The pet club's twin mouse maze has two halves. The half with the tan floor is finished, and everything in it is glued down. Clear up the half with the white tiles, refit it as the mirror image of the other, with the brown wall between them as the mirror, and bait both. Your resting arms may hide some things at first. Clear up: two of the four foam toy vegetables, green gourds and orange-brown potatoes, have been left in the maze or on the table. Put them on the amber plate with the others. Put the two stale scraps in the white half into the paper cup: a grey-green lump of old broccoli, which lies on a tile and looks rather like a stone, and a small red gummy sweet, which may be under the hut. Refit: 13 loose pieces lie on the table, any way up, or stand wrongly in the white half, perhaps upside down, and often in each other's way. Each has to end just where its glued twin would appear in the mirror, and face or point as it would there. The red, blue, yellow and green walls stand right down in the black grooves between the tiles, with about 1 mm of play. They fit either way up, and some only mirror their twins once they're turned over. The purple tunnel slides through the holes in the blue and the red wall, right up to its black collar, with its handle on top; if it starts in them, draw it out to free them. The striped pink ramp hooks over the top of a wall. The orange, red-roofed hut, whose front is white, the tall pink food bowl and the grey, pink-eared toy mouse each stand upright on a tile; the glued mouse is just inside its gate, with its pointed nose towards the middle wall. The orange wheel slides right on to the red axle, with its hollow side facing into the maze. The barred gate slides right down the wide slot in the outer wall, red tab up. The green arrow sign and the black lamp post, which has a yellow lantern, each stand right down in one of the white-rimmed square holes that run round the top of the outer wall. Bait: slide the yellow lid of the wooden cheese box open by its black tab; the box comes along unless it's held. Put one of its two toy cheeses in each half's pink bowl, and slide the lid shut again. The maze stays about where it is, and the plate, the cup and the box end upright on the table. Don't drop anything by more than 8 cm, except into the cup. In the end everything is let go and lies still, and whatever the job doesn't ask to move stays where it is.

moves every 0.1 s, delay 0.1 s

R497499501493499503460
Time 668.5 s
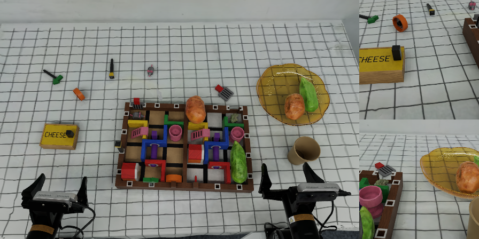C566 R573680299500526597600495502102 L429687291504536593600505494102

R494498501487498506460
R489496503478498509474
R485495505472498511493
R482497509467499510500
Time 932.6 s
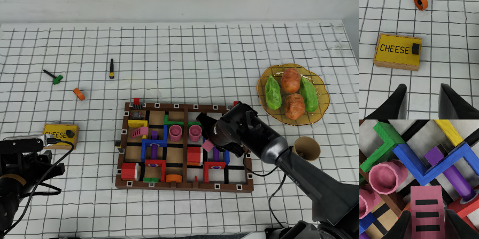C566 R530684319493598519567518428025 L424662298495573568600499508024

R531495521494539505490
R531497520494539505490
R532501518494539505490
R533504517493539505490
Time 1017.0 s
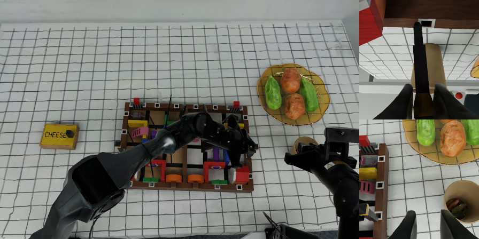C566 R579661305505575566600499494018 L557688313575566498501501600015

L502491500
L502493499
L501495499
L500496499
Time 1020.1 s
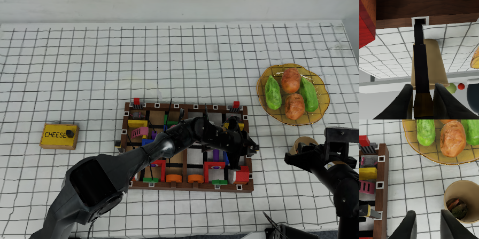C566 R579661305505575566600499494018 L558688312578563502504492600015

L500502501
L500497500
L500491500
L499494502500499501490
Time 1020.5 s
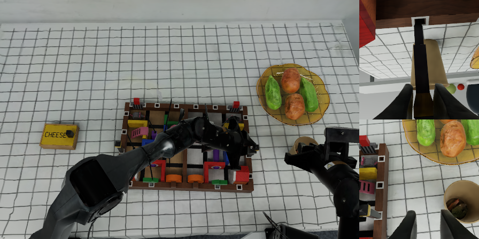C566 R579661305505575566600499494018 L558687313577564502503492600015

L499499504499498501490
L499501503
L499501502
L499501502
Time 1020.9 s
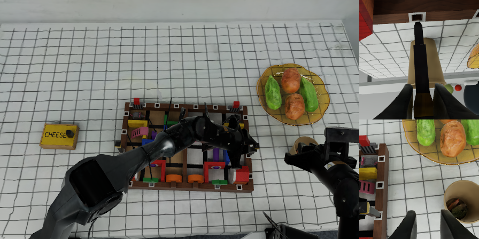C566 R579661305505575566600499494018 L558687313577564503502493600015

L499501502
L499501502
L499502501
L499502502
L499501501
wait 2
L499502501
L499502501
L499505501
L499508501
L499509501
L499512501
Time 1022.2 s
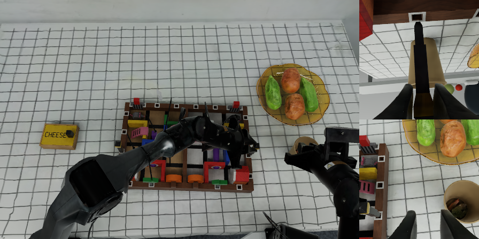C566 R579661305505575566600499494018 L558687313577564502503492600015

L499514501
L499512502
L499512503
L499514502
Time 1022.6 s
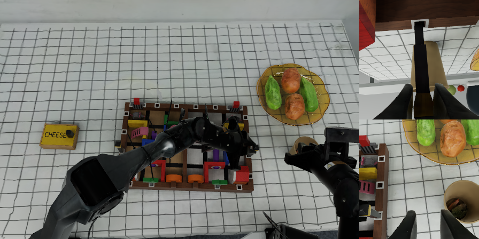C566 R579661305505575566600499494018 L558689313577564502504492600015

L500514502
L500515502
L500517503
L500514502
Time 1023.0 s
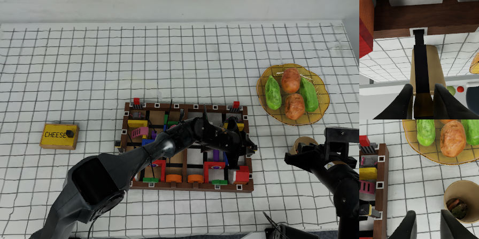C566 R579661305505575566600499494018 L557692313577564502504493600015

L500510502
L500506502
L500505502
L499506502
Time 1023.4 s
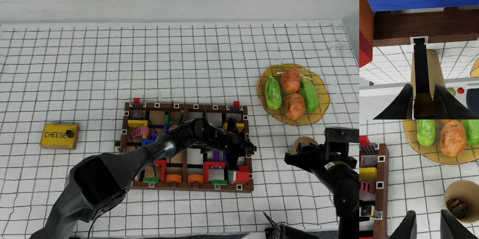C566 R579661305505575566600499494018 L557693313577564502504493600015

L499505502
L499505501
L500505501
L500505501
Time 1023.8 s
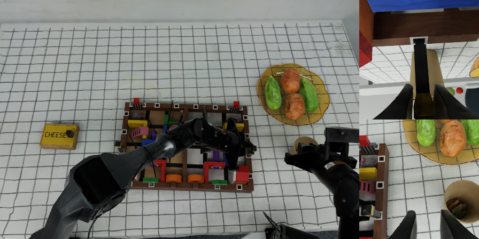C566 R579661305505575566600499494018 L557693313577563502503494600015

L500503501500500501514
L500502501500500501513
L500501500500500500511
hold
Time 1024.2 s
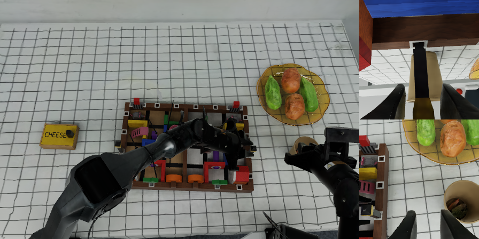C566 R579661305505575566600499494018 L557694313577564502502494600027

L500497500
L500497499
L500497499
L500497499
L500497499
L500498499
L500498500
L500498499
L500498500
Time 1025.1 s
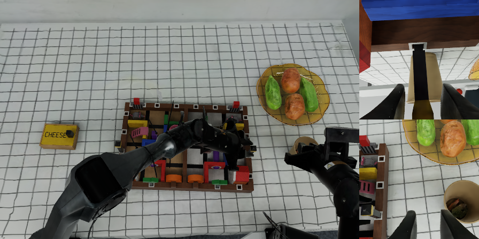C566 R579661305505575566600499494018 L557694313577564502502493600027

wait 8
L493490499
L485482499
L482466504501500501500
L482456510
L469468527504499505540
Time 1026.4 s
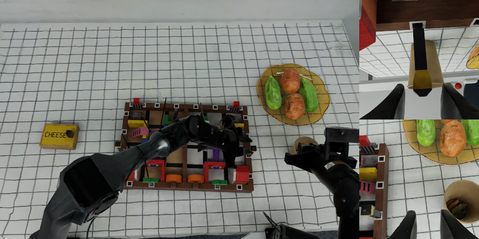C566 R579661305505575566600499494018 L554684314578563503503492600027

L455483542507497508540
L443498551509497510540
L437505554509496511528
L434508549509497511516
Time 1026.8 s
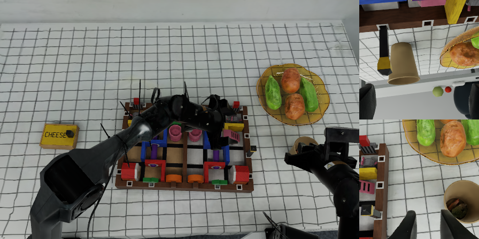C566 R579661305505575566600499494018 L535678330571569511499484599087

L432510544508498511505
L429511539508499512500
L427510536507499512500
L425510531506499512500
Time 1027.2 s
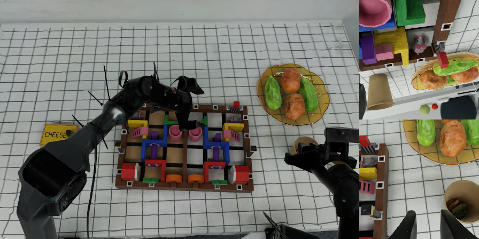C566 R579661305505575566600499494018 L515680342564574518498477597089

L424510528505498513500
L423510522504498513500
L421510519504499513500
L420510513503499513500
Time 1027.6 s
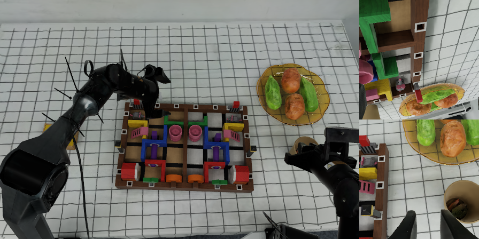C566 R579661305505575566600499494018 L490681350554580524498473596089

L419510510502499513500
L419510504501499513500
L419510500500499513500
L419509494499499513500
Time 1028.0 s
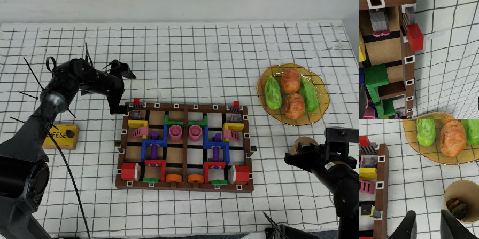C566 R579661305505575566600499494018 L464682353543586528499470595089

L419509489498499513500
L419509483497499513500
L420509479496499512500
L422509473494499512500
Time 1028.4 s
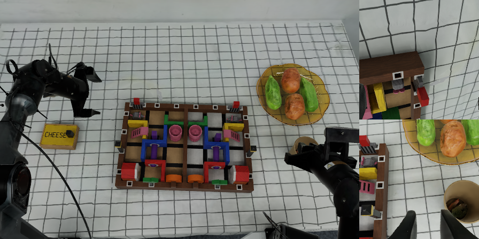C566 R579661305505575566600499494018 L438683348532591527499472596089

L424510469493499511500
L427515464491499510500
L430520461489500509500
L449540468485502505500
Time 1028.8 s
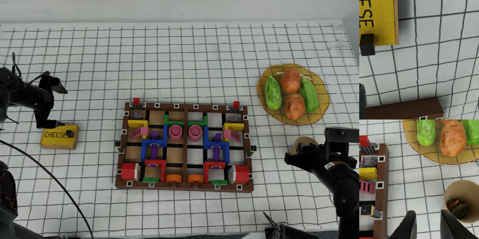C566 R579661305505575566600499494018 L412687337521596520499480598089

L467558476482504500500
L485562485483505497500
L495558488485505496500
L497536492491503498500
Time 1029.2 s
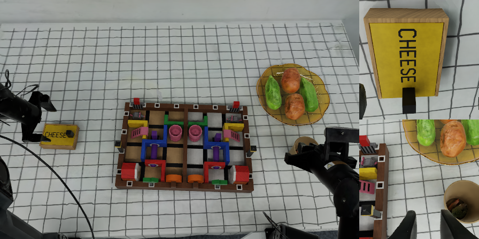C566 R579661305505575566600499494018 L408703332525597503503496600089

L497520495495502500500
L497511497
L497509497
L497509498
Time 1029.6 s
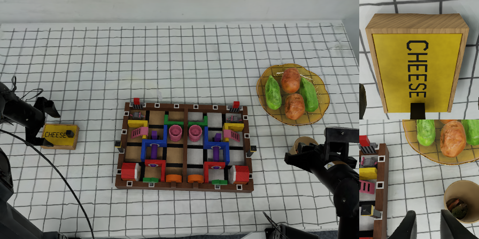C566 R579661305505575566600499494018 L408704331526597501503498600089

L497509498
L498507498
L499505498
L500502498
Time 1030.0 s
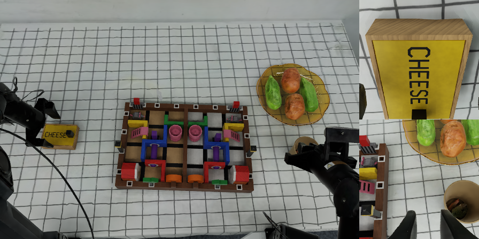C566 R579661305505575566600499494018 L407706331525597500504499600089

L500501499
hold
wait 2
L503509501
L505518501500499501500
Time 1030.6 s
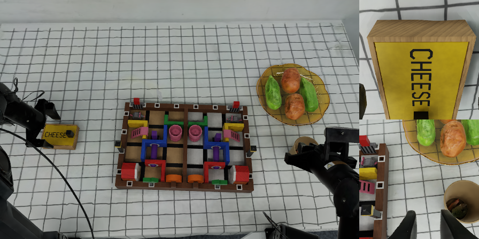C566 R579661305505575566600499494018 L407708330525597500504499600089

L507524501
L508526501
L506517501
L505508502
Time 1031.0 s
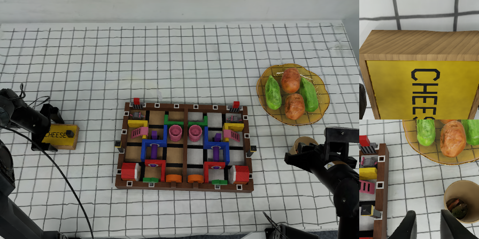C566 R579661305505575566600499494018 L408715330523597499503500600089

L504501503
L505499502
L505499502501499498460
L505499502501499498460
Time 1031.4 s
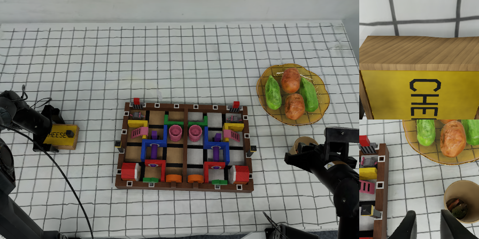C566 R579661305505575566600499494018 L408716330523597500503500600076

L504499501500500499460
L503499501500500499460
L503499501500500499460
L502499501
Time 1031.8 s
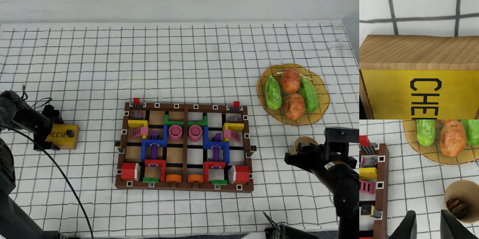C566 R579661305505575566600499494018 L408716330523597500503499600076

L502499501
L502499501
hold
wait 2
L498500500
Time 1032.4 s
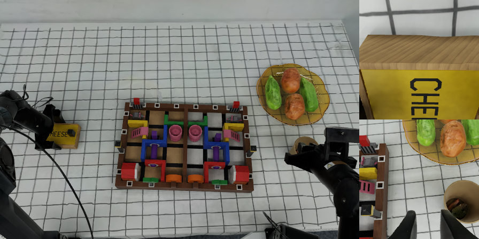C566 R579661305505575566600499494018 L409715331524597500503499600076

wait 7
L499488499
L499477499
L505470484500506501490
L511467469500512501490
L517477448500520501490
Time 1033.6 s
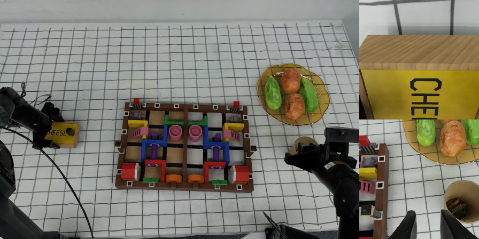C566 R579661305505575566600499494018 L411707326524597499510499599076

L522489435499526501490
L524498428499528500490
L522502428500529500490
L517512441501525500490
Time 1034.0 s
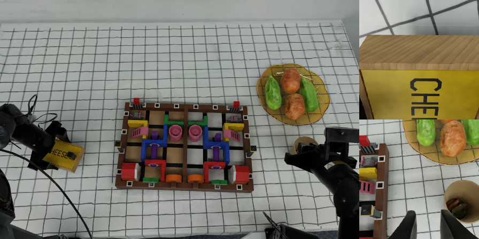C566 R579661305505575566600499494018 L420706303525596489539501592076

L512521452502521501490
L506527473502512501490
L501529489502506502490
L499519499502502502490
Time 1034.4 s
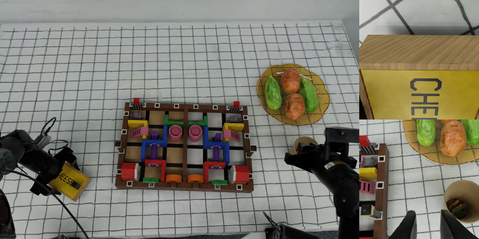C566 R579661305505575566600499494018 L422714293522597486551500586076

L500511500
L501504499
L502502498
L502502498
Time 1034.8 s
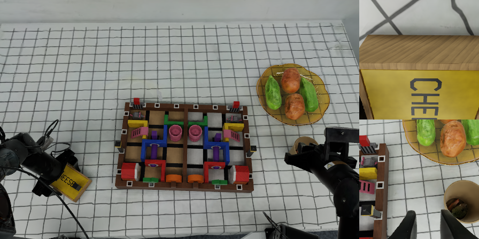C566 R579661305505575566600499494018 L422715293521597487552500586076

L502502498
L502502499
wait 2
R490496512503494501510
R480491524505489502510
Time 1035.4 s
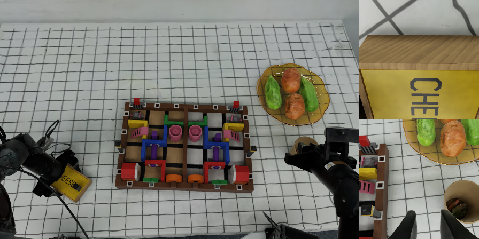C566 R579661305504575566600500495023 L422715293521597487552500586076

R465486540508482503506 L501501498
R455481549511478504500 L501501498
R445480551512477505500 L501501498
R440481549512477506500
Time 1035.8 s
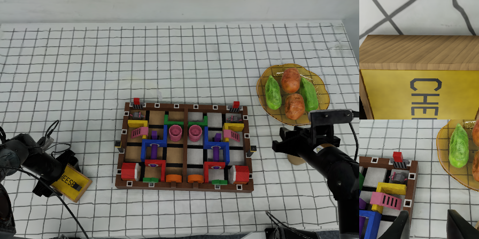C566 R562656320481568571598505521028 L422715293521597487552500586076

R435484544511479506500 L501501498
R433486541510480506500 L501501498
R430489535509482506500 L501501498
R429491531509483506500 L501501498
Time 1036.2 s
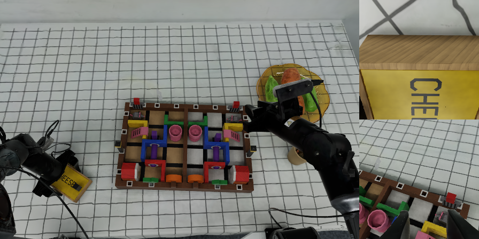C566 R539654332460561568590510543028 L422715293521597487552500586076

R426493524508484507500 L501501498
R426496520508485507500 L501501498
R425500513507486506500 L501501498
R424502509507488505500 L501501498
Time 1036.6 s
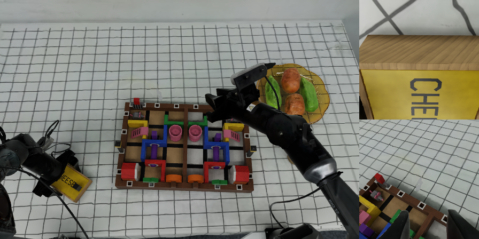C566 R514655337444554563579514559028 L422715293521597487552500586076

R425505503506489505500 L501501498
R425508498505490504500 L501501498
R427511492505491503500 L501501498
R428514488504491503500 L501501498
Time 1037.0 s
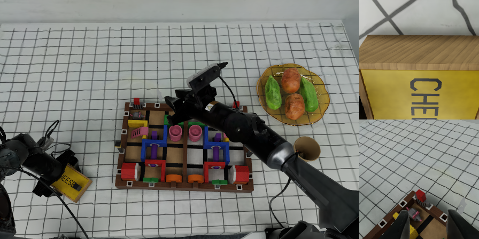C566 R488660334434550557570514569028 L422715293521597487552500586076

R431516482504492503500 L501501498
R433519478504493502500 L501501498
R437521473504494501500
R439523469504494501500 L501501498
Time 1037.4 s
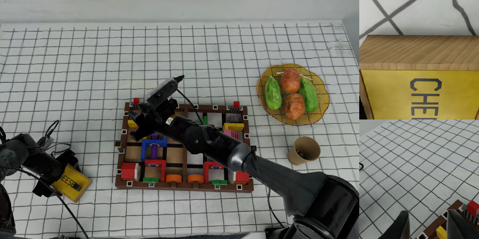C566 R468667327429548552564514575028 L422715293521597487552500586076

R443525465504495500500 L501501498
R446527461504495499500 L501501498
R451529457504496498500
R454530455504496498500 L501501498
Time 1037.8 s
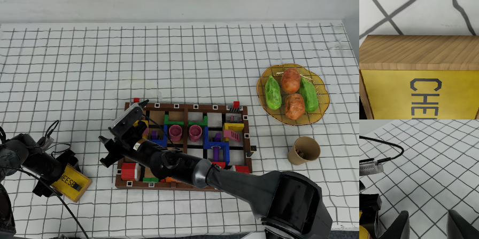C566 R450677313426548547559512580028 L422716293521597487552500586076

R459531452505496497500 L501501498
R462533450505496496500
R468535449506496496500 L501501498
R473536449506496496500 L501501498
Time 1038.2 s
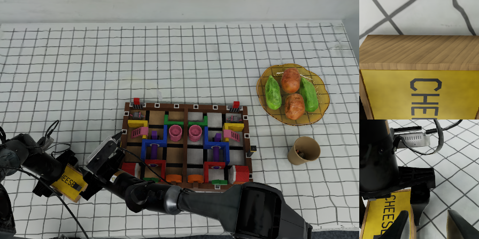C566 R436692292426550544554506584028 L422716293521597487552500586076

R483533464505498497500
R491530480504499499500 L501501498
R497516494
R499504503
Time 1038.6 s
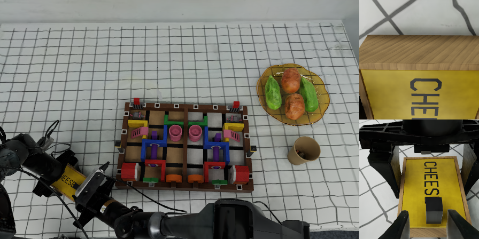C566 R433702284426551544552502585028 L422716293521597487552500586076

R500498502 L501501498
R500497502
R500497502
R500497501
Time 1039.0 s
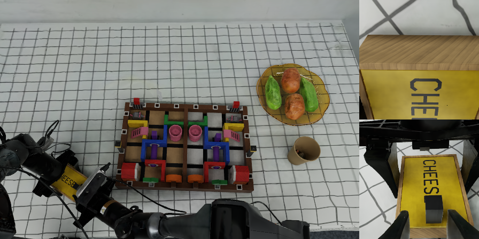C566 R433702284426550544552502585028 L422716293521597487552500586076

R501498501 L501501498
hold
L501501498
hold
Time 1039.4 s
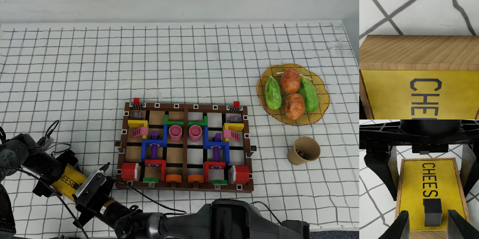C566 R433701285425549545552501585028 L422716293521597487552500586076

L501501498
L501501498
hold
hold
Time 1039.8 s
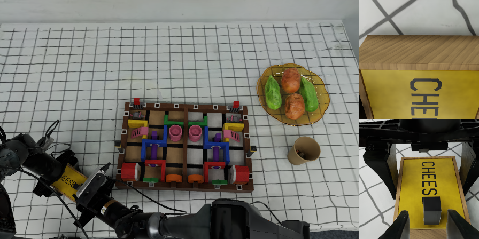C566 R433702284426550545552500585028 L422716293521597487552500586076

hold
R500499500
R501500501 L501501498
R503503501499500499500 L501501498
R505505502499500498500
R499507506
R492508509
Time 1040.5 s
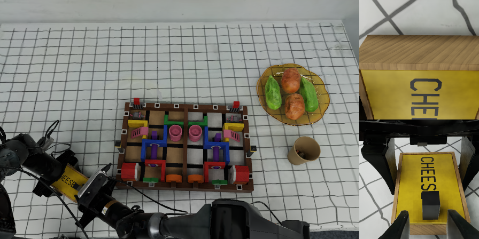C566 R434703285426550545552500585028 L422716293521597487552500586076

R488509511
R485511510
R489510506
R493507503
